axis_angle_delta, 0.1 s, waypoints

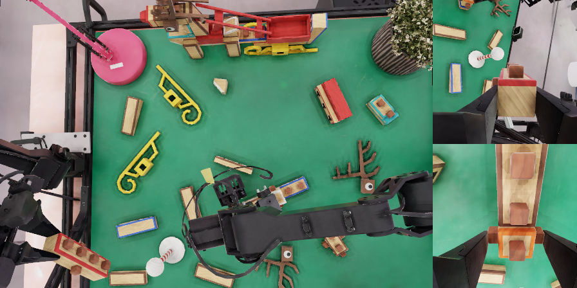R -113 32 48, -6 14 -99, -91 -41 0, 53. L -128 313 321, -47 -53 -71, -75 -19 64, 31. Camera 13 -20 822, 5 13 -99, 0 -99 -13

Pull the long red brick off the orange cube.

right position: 0.0 0.1 -0.1; rotation: -0.56 0.26 -0.78 0.4; gripper: 3.9
left position: -0.2 -0.3 -0.4; rotation: 0.87 -0.42 0.28 1.1; gripper: 1.6
